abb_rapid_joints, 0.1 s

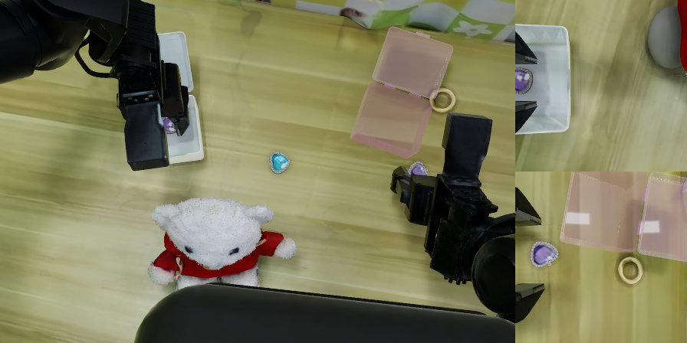R joints 19 -16 8 -119 -45 66 -38, 311 -195 40, 43 0 -90, -1 -100 0, 59. L joints -61 41 -102 -78 -25 -33 -59, 341 191 52, -24 -5 -97, -23 97 1, 38. Camera 157 29 920, 15 2 -99, 12 -99 0
T_ROB_R: MoveAbsJ [18.6,-15.7,8.1,-118.6,-45.4,65.9,-37.8], vmax, fine, tool0;
T_ROB_R: g_MoveTo 59.1;
T_ROB_L: MoveAbsJ [-61.0,41.0,-101.6,-77.9,-24.8,-33.3,-58.9], vmax, fine, tool0;
T_ROB_L: g_MoveTo 37.6;

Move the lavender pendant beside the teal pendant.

T_ROB_R: MoveAbsJ [17.3,-16.4,9.5,-115.8,-44.5,63.9,-36.7], vmax, fine, tool0;
T_ROB_R: g_MoveTo 57.9;
T_ROB_L: MoveAbsJ [-62.7,43.8,-100.7,-83.0,-23.0,-32.1,-61.6], vmax, fine, tool0;
